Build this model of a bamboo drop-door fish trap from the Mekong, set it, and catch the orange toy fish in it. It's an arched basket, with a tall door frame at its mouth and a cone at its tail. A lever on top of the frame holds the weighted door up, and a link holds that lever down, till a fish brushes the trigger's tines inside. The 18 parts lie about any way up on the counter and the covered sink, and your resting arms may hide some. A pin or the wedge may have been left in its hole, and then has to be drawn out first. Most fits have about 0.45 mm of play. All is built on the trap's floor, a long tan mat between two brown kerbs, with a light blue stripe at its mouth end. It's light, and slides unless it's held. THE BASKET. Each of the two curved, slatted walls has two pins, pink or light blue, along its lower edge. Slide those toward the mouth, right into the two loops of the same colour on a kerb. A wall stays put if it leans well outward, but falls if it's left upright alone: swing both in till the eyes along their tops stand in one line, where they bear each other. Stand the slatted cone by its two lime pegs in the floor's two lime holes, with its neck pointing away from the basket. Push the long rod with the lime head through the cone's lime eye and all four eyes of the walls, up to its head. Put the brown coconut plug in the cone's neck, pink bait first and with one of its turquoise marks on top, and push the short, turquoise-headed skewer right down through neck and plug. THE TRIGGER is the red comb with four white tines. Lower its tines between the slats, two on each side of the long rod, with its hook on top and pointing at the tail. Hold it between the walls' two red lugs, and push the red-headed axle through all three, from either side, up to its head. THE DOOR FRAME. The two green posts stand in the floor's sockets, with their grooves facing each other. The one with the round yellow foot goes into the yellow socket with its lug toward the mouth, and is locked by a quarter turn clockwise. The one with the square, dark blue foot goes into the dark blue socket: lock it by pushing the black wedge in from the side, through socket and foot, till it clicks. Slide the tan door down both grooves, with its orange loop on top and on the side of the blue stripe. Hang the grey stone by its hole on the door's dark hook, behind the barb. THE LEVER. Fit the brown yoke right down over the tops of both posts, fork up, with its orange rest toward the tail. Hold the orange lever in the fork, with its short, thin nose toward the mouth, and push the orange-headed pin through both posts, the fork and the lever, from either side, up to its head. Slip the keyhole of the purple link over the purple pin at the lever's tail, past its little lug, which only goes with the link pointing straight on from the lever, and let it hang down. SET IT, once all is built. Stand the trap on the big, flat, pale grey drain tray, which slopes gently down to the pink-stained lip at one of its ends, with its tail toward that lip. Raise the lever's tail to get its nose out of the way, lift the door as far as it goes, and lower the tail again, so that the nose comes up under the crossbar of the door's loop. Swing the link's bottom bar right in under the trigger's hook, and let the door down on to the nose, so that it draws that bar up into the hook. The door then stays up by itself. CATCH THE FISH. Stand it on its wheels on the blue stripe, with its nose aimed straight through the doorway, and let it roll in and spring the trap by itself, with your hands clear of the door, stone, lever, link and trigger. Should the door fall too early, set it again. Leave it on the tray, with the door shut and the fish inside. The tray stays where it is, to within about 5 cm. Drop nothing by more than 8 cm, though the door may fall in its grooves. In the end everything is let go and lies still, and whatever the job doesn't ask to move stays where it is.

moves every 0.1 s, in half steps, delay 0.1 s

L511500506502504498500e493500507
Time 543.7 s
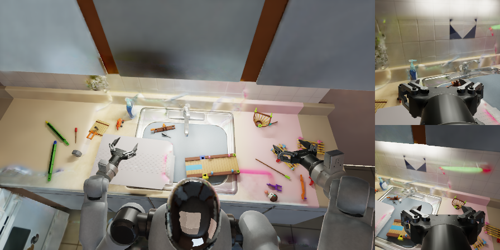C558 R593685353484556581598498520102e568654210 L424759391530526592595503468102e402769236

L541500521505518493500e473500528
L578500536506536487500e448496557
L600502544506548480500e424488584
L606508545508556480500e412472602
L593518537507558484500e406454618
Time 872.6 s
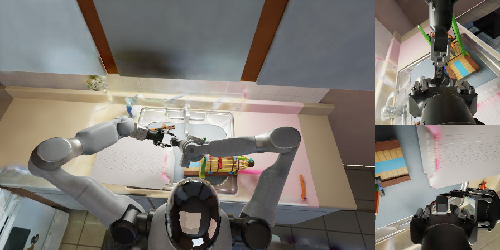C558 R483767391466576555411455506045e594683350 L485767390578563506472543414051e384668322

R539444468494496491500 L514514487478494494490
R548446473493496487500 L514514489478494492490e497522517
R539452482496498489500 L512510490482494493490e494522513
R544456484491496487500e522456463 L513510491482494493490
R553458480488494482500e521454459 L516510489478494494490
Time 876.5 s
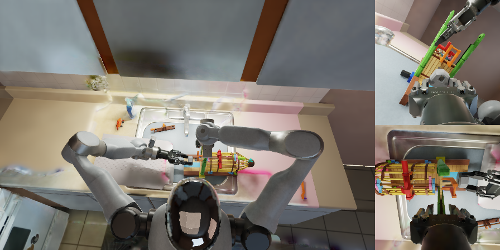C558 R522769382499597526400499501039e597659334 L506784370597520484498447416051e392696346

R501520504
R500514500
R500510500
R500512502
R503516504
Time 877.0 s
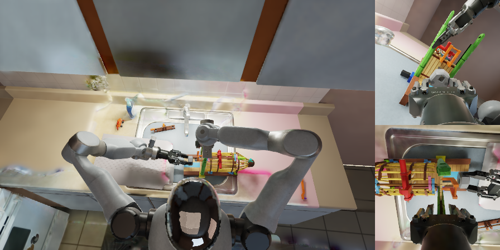C558 R522772383499597526400499501039e596659335 L506784370597520484497447416051e392696346

R503518504
R500512502
R500506498
hold
R500502500500500500462
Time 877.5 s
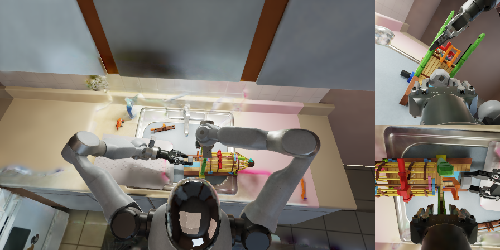C558 R522774384499597526400499501039e596660336 L506784370597520484497447416051e392696346

R500502500500500500462
R500502500500500498473
R500502500500500498482
R500502500500500500482
R500502500500500500482
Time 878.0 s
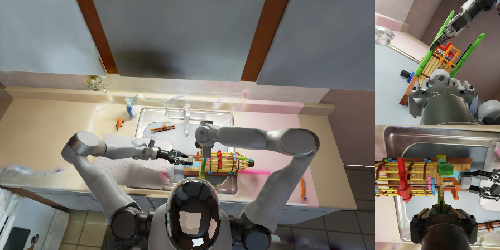C558 R522774384500597526400499501019e596660336 L506784370597520484497447416051e392696346

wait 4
L502500500
L504500499
L510500500
L515500501
L510500498
L508500499
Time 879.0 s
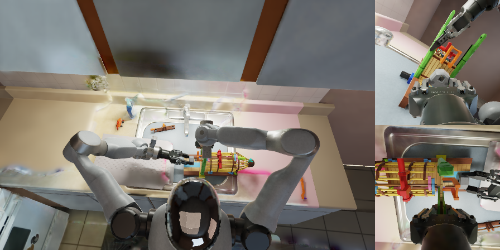C558 R522774384500597526400499501019e596660336 L508784370597520484497447415051e393696347

L512500498
L514500499
L514500497
L514500499
L516498499
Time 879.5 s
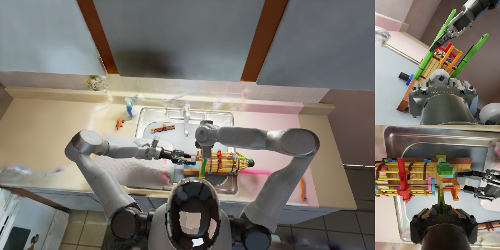C558 R522774384500597526400499501019e596660336 L511784370597520484497447415051e394696348

L516500499
L514500499
L514500499
L514500497
L514500497
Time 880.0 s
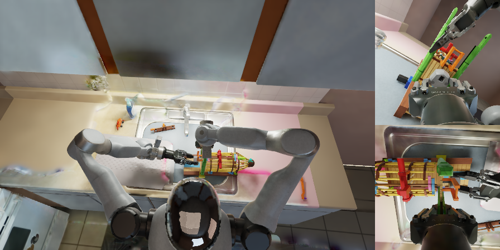C558 R522774384500597526400499501019e596660336 L514784370597520484497447415051e396696349

L514498497
L514498499
L514500499
L516500499
L514500499
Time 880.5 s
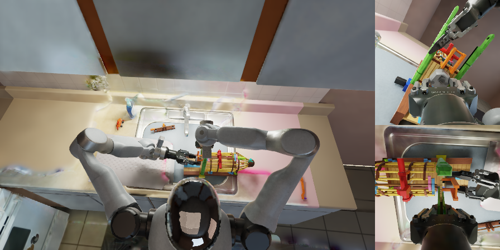C558 R522774384500597526400499501019e596660336 L518784370597520484497447415051e398696351

L510498500
L506498499
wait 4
L500502500
L500506500
L500510500
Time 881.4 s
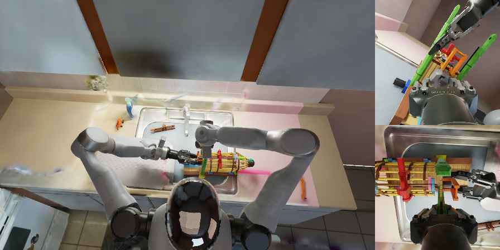C558 R522774384500597526400499501019e596660336 L519784370597520485498447415051e399697351

L498510500
L498506500
hold
hold
hold
L500502500500500498518
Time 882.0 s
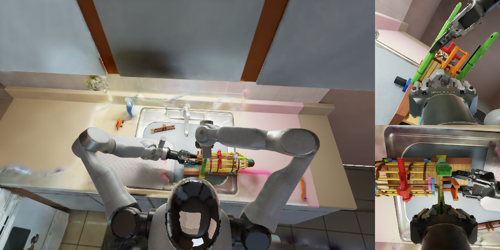C558 R522774384500597526400499501019e596660336 L519785370597520485498446416051e399698352

L500502500500500498518
L500502500500500500516
L500500500500500500506
hold
hold
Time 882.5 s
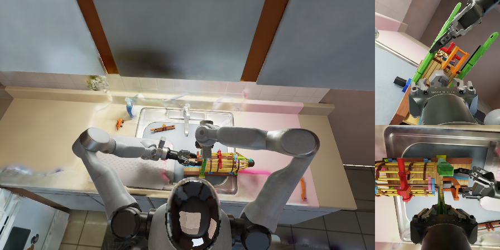C558 R522774384500597526400499501019e596660336 L519785370597519484497447416067e399698352

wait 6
L484498503
L469494506
L452494515501500506500
L445492521502500510500
L441492532503502518500
L440496538504504524500
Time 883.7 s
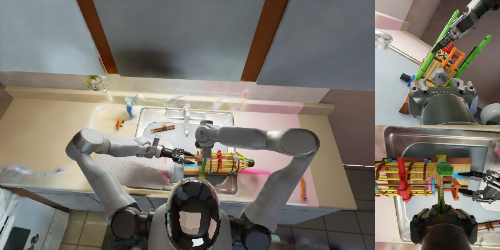C558 R522774384500597526400499501019e596660336 L510784372596524483499446416067e395694348

L444494549508504529500
L447500551509504535500
L449500552509506537463e538426499
L449500554509506537463e547430503
L447500555507506539472
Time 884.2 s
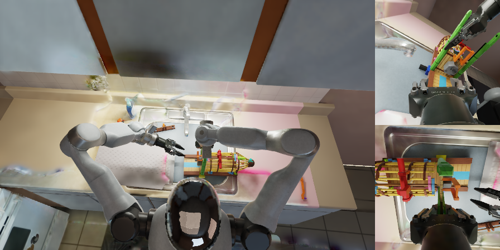C558 R522774384500597526400499501019e596660336 L496784383584551481509452413050e399679346

L447500555507506537490
L450498556509506537500
L448500557509504537500
L447498555509504537500
L447500555507506537500
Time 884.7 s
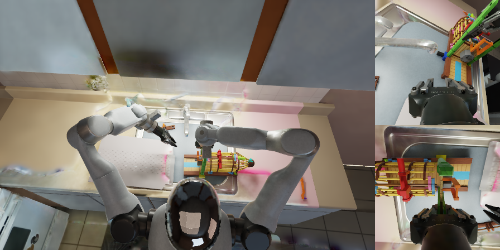C558 R522774384500597526400499501019e596660336 L483785396561577481519462409031e412667347

L447498555507506537500
L448498557509506539500
L446498557509506539500e571480511
L450498556507506537500
L446498557507504537500
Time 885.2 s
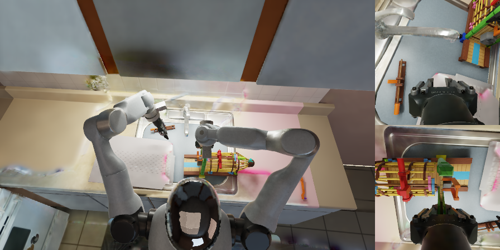C558 R522774384500597526400499501019e596660336 L470786408531594483524475406031e428661350

L447498555509504537500
L447498555509506537500
L452498550506506533500e540516517
L470498534504502522500e515516513
L479498528505502515500
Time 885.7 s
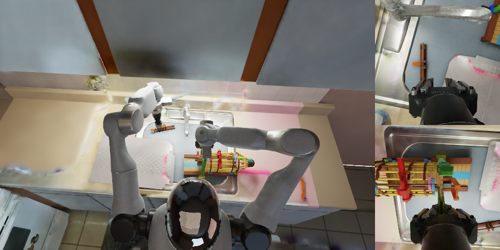C558 R522774384500597526400499501019e596660336 L457786420500599488525489404031e442662354

L479498526503504518500
L478500523503502518500
L480498522503502514500
L487498515502502510500e495510505
L490498512503500507500e491508504
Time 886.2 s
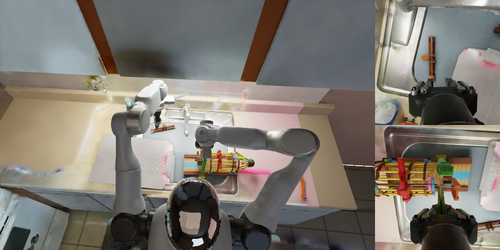C558 R522774384500597526400499501019e596660336 L452786426486599491524494403031e447665356

L494500509503500506500
L490500510501502508500
L488500512501502508500
L488498512501500508500
L490498510501500506500
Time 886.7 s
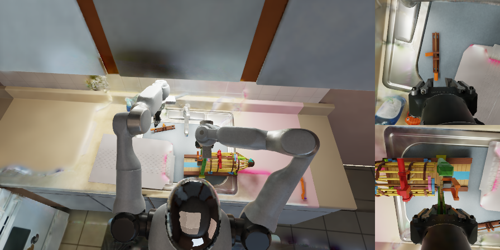C558 R522774384500597526400499501019e596660336 L450786428480598493523497403031e448667357

L497498505e493506503
L496498503e488504502
hold
hold
hold
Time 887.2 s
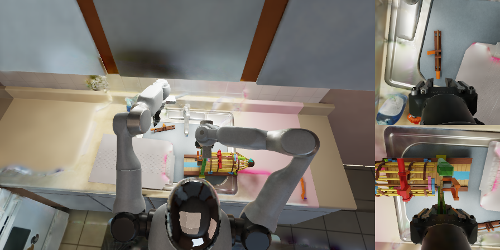C558 R522774384500597526400499501019e596660336 L449786429478597493523498403031e447668357

hold
L494520501
L490540500
L487550496
L491542496500498502500
L493534497
L495524497
